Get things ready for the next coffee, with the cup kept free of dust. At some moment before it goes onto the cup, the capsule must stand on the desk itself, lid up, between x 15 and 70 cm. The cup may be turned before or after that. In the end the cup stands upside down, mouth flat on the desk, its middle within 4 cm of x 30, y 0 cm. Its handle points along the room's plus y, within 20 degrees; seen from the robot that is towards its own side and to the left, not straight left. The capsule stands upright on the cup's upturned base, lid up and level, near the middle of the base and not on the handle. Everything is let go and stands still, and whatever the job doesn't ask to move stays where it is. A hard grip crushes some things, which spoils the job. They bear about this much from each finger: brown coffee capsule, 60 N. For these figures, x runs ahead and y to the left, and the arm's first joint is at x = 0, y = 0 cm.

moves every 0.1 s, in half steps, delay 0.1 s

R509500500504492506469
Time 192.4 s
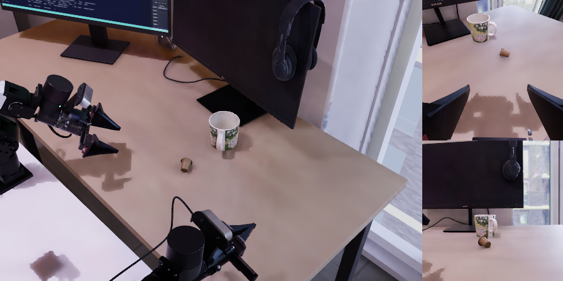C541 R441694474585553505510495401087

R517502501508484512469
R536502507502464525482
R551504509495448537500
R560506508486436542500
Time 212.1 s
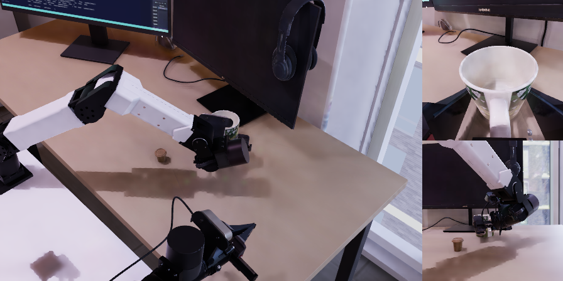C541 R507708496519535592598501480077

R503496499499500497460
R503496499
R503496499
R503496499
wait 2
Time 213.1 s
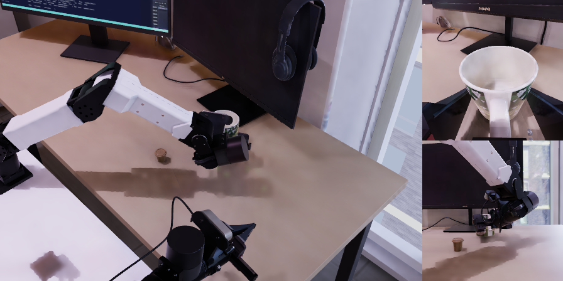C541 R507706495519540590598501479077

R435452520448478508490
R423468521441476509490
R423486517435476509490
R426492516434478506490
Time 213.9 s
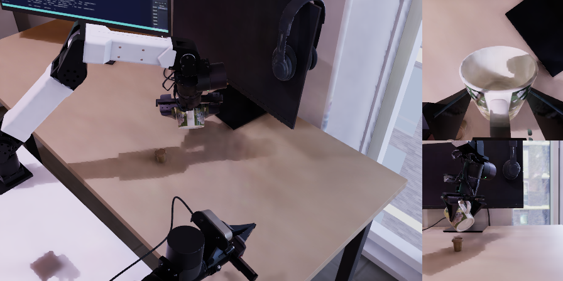C541 R483698500496594535600500509077

R434502506434482491490
R437506503437484490490
R452510499446488488490
R466514498457490488490
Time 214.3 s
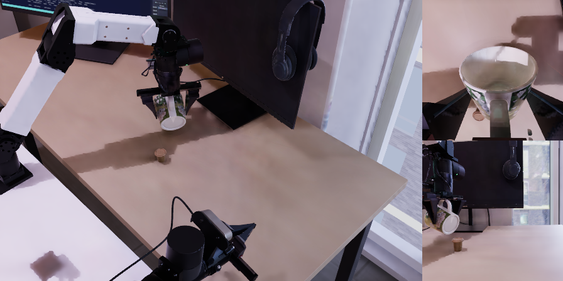C541 R470699503499600494597503524077

R479516498470494489490
R489518495478498490490
R496516494486500492490
R501514492492502494490
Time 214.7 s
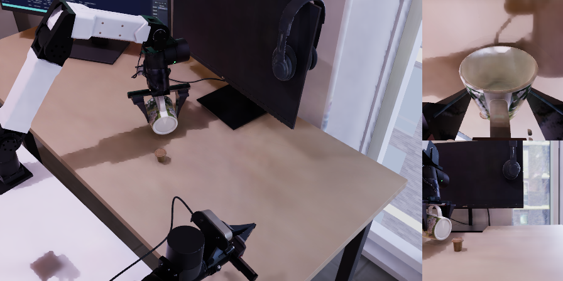C541 R465704504504597477596503529077

R501512494495502496490
R502510494
R500504496
R502500496
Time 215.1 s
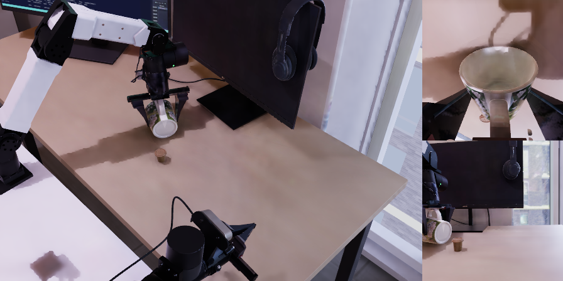C541 R465706503505597476596502529077

R500500496
R500500496
R500500496
R500500496
R500500496
hold
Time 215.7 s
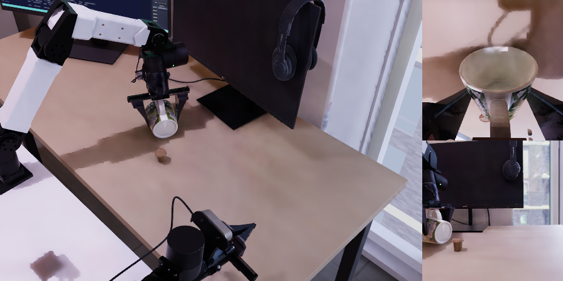C541 R465706503506597475596502529077

R499500497498500499514
R499500497498500499511
R501500498500500500509
hold
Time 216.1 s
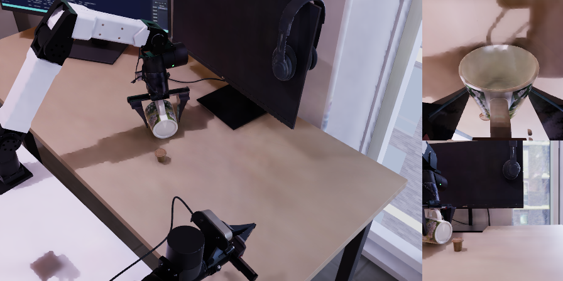C541 R465706503506596473596501528086

hold
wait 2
R499498502513500506500
R498498504525500509500
R499498506550498515500
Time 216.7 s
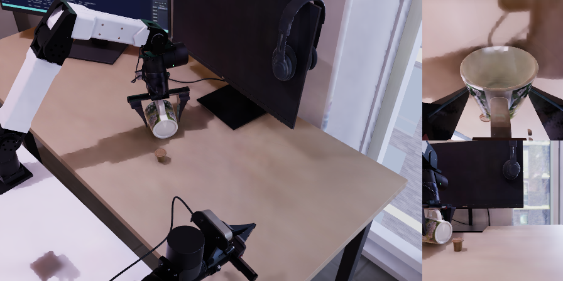C541 R465706503505597478596502528086

R498498510572498520500
R500500515590498524500
R498502521598496525500
R497500523591494522500
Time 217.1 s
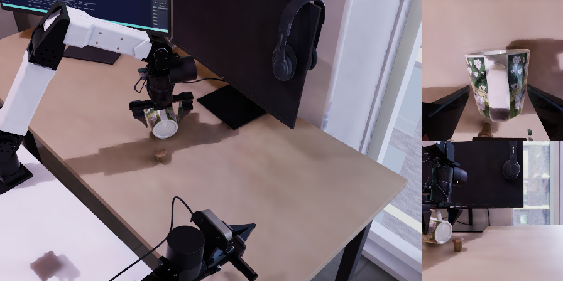C541 R465706503492597523596502526086

R495500522581494520500
R494498519559494515500
R492496514541496511500
R493496510522496505460
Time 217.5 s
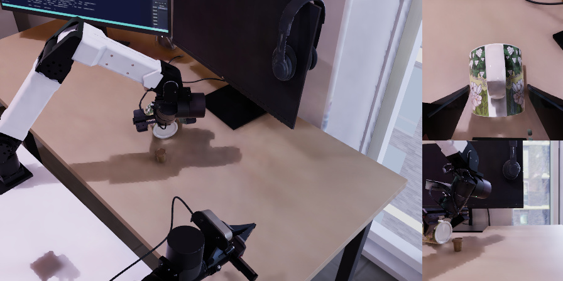C541 R465706505482576563596500528086

R493500506509498504460
R496502505504498502460
R496502505503500503460
R496502505503500503460
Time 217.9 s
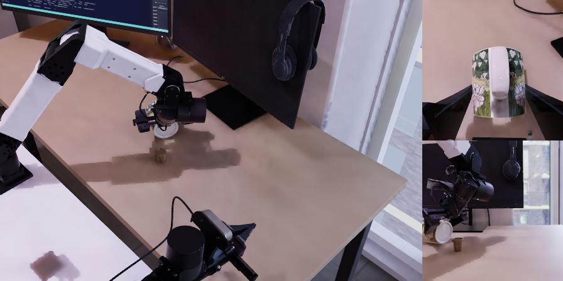C541 R465706505481572566596499529077

R496502505
R496502505
R497502503
hold
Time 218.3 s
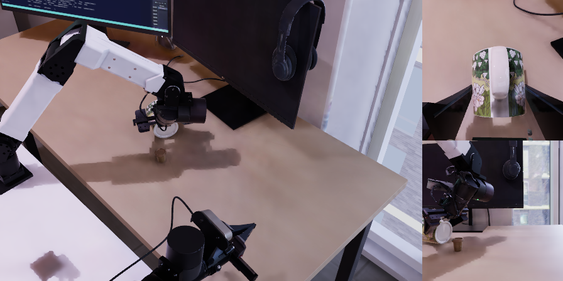C541 R465706506480572567596500528077

hold
hold
hold
R496482500496498500490
R491462500492498499490
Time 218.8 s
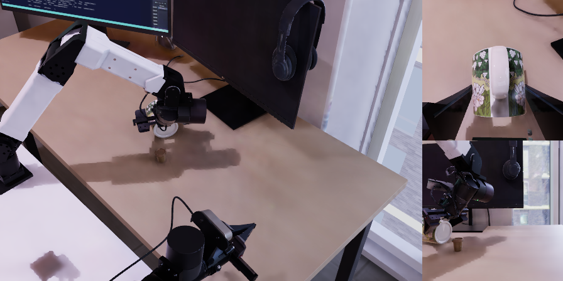C541 R465706506480571567596500529077

R472448505472490490490
R458438510454484480490
R446452514441480474490
R441472509436482472490
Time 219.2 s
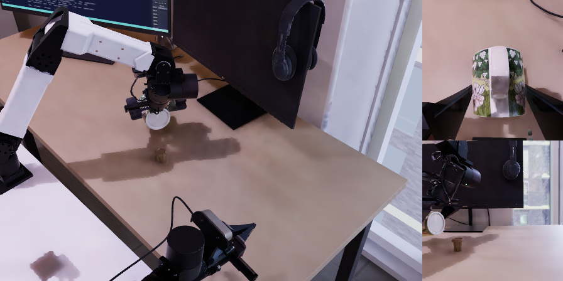C541 R458699507480585548593501538077

R445486502434484467490
R451488503435482463490
R456486505438482458490
R458486506439482454490
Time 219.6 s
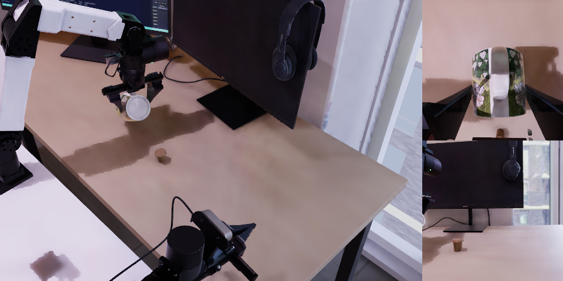C541 R444697510491599506586505552077

R460482507441484450490
R463482506442484448490
R459484504443482445490
R461486500444482443490
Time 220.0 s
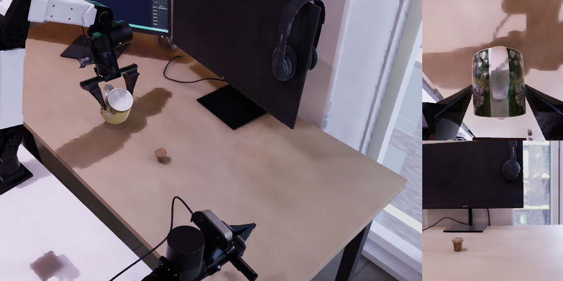C541 R433696513518594470577506563077

R471494501453486447490
R480498500462488451490
R491502500474492460490
R501502498481494468490
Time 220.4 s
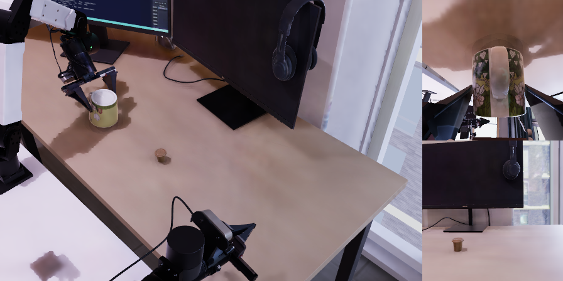C541 R424699514543574449571507570077

R509500500491494476490
R513498499495494481490
R516500503497496486490
R514502504500498489490
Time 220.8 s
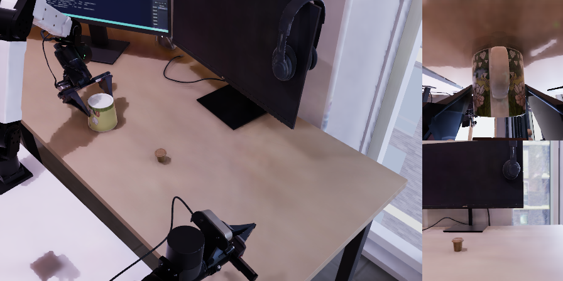C541 R422702514551566445570505571077

R509502504503500493490
R507500503
R507500505
R507500505
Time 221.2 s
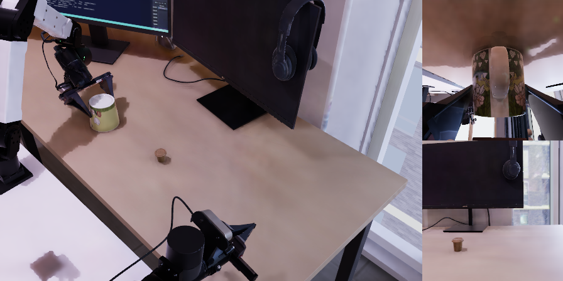C541 R423702514553564445570503572077

R507500505
R507498503
R505500504
R503500503
R503500503
R503500503
hold
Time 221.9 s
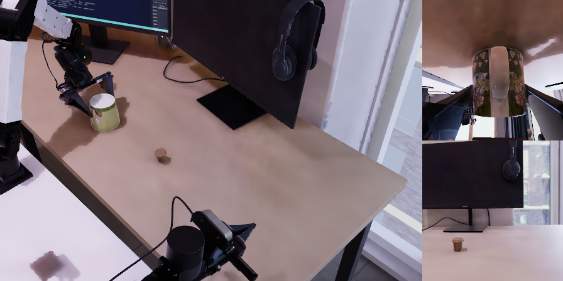C541 R424702514554564446570502572077

hold
hold
R500498500500500500514
R500498500500498500510
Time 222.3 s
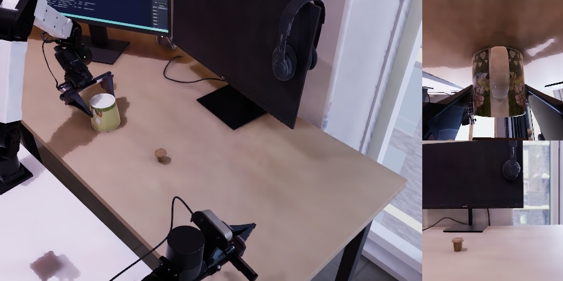C541 R424702514554564446570502572077

R502498501500500500509
R503496499
R502494496
R500496496
